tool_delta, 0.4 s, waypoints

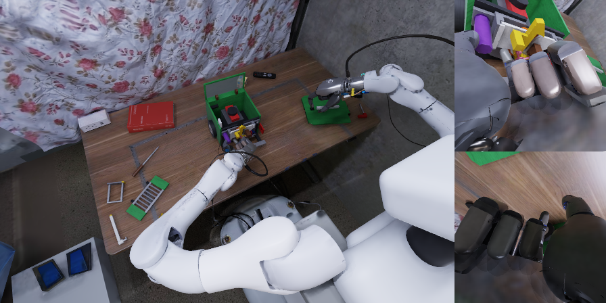R 402 772 686, 0 100 0, 61 0 -80, 29, tips -63 -142 232, -62 -181 230, -25 -142 141, -5 -144 132, 11 -151 128. L 13 839 552, -43 15 89, 87 34 36, 34, tips -71 142 217, -73 188 220, -35 149 126, -22 154 116, -3 163 109. Camera 963, 0 86 51, 100 0 0

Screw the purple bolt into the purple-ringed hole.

R500500500500500500502t500499500i500500500l500500500 L490495494490498438503t500500500
